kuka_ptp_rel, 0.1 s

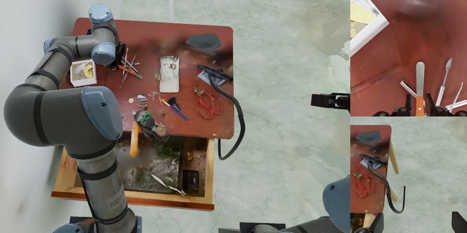R joints -73 -53 -111 -78 82 15, 368 -371 425, 49 0 -87, -1 -100 -1, 88. L joints -81 -128 -84 -59 90 -54, 707 280 26, 0 1 -100, 89 -46 0, 22. Camera 74 8 1012, 37 1 -93, 3 -100 0

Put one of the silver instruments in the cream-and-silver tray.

L: GRIP(0.2)
